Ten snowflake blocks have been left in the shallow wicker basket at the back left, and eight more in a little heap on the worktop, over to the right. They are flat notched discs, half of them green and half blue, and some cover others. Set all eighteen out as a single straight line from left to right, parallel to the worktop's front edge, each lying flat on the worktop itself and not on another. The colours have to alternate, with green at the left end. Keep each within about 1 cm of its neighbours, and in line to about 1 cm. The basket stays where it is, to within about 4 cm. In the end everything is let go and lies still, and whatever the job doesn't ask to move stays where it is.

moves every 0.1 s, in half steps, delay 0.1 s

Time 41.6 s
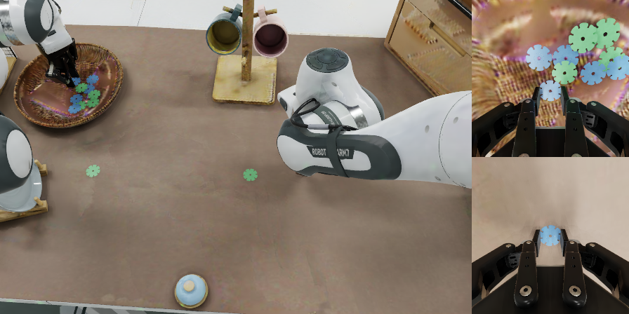C559 R536718374500600500528500596032e583594281 L388716443500600500485500401032e399626325

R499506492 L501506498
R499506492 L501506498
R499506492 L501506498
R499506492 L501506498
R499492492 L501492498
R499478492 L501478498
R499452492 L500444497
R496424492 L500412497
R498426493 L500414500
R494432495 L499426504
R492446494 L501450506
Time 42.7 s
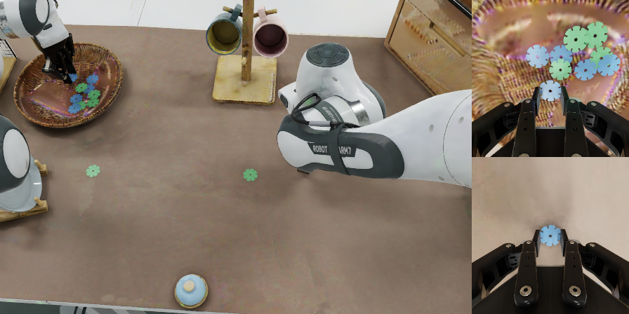C559 R537714373501600500528500596032e584593279 L388708442500600500485500401032e399625324

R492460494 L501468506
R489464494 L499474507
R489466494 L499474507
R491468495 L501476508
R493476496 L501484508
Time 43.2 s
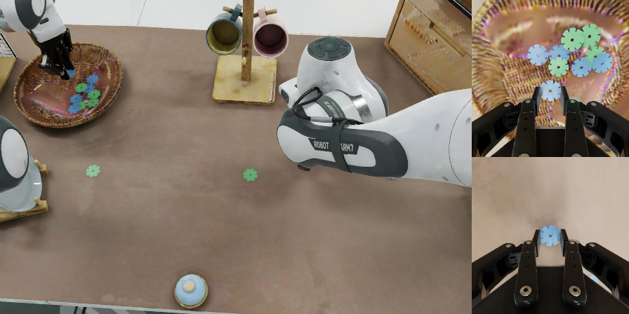C559 R536710373500600499529501596032e584592278 L388705442500600499485499401032e399624324

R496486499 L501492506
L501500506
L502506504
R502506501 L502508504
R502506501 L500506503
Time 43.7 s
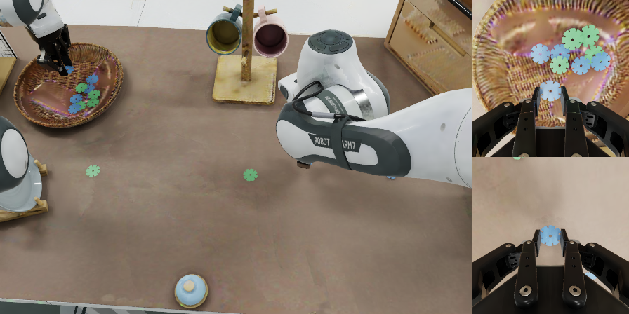C559 R536708372500600499528501596032e584591276 L388704442500600499485499401032e399624324

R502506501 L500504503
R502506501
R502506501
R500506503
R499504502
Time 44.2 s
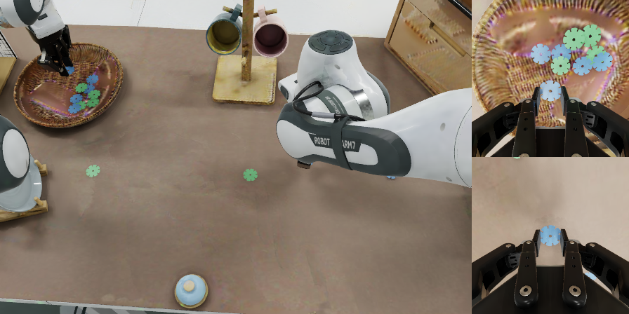C559 R536709372500600499528501596032e584592276 L388705443500600499485499401032e399625324

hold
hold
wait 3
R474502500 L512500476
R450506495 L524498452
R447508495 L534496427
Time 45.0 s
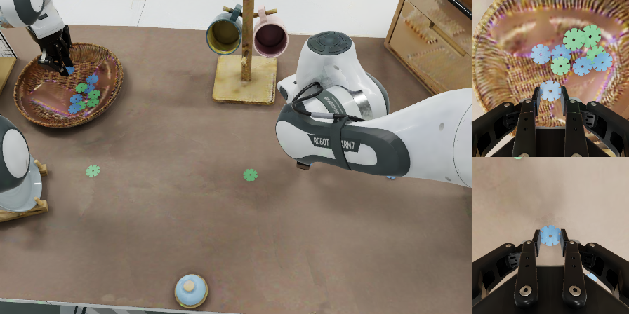C559 R534709372500600498527502596032e584592277 L389706442501600499484499401032e399622323

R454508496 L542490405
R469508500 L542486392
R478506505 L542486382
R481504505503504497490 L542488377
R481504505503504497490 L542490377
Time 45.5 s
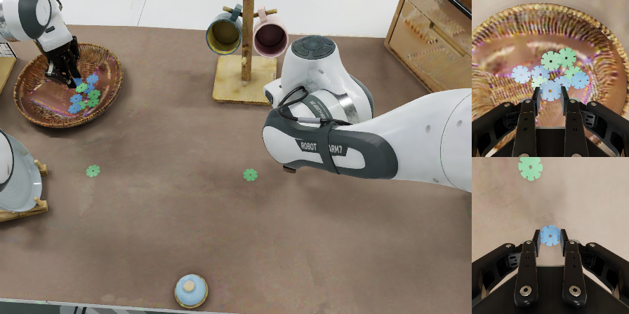C559 R528710371499600498526502596032e582593278 L397705428502600499483499401032e402609312

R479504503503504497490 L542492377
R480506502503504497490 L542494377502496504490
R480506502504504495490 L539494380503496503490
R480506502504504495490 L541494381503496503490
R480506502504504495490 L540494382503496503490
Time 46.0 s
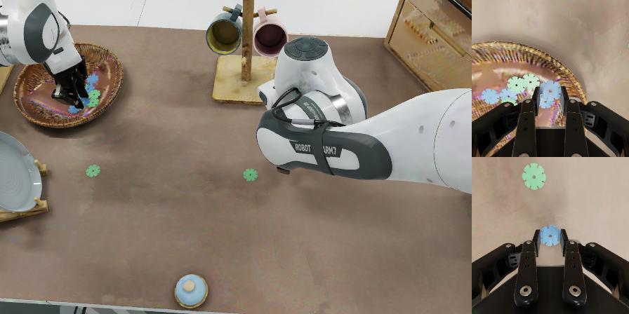C559 R524710370498600498527503596032e581593279 L405704412501600497483498402032e405598301

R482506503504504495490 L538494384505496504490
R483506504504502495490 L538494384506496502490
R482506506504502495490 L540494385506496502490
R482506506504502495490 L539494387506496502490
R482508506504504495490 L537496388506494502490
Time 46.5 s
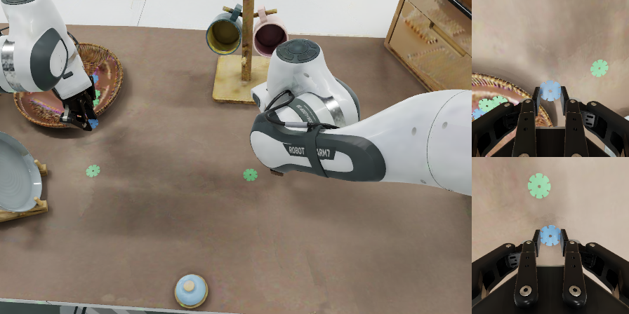C559 R521711369498600498527503596032e580594280 L414704394500600497483497402032e408590286

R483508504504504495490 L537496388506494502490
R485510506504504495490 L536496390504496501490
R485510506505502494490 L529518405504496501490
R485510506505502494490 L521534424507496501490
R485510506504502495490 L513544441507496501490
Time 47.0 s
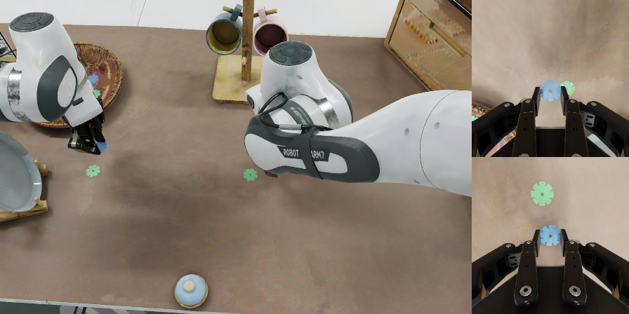C559 R519712369498600497527503596032e579595281 L420706380500600497483497401032e411587276

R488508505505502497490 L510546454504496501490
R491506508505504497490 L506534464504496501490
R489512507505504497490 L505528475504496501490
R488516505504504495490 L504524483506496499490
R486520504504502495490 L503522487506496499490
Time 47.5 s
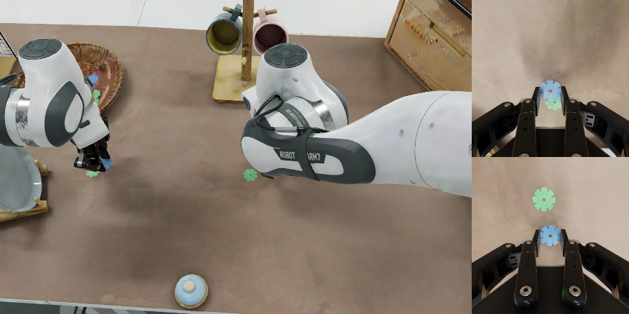C559 R517713368498600498527503596032e578595281 L421713375500600498483498401032e411586274

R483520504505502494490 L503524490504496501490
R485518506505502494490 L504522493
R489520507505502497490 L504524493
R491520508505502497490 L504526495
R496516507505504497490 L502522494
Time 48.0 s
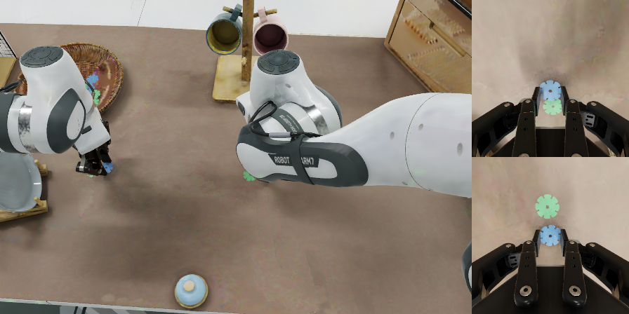C559 R514716368498600498527503596032e577597283 L421716374500600498484498401032e411586275

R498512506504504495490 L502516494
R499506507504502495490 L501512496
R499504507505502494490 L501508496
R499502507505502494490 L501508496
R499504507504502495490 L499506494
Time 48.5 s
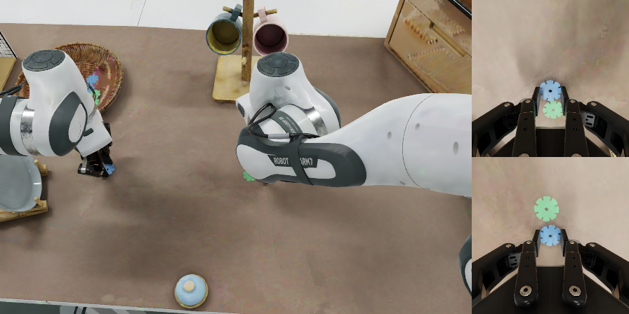C559 R514717368499600498527502596032e577597284 L421717374500600499485499401032e411587276

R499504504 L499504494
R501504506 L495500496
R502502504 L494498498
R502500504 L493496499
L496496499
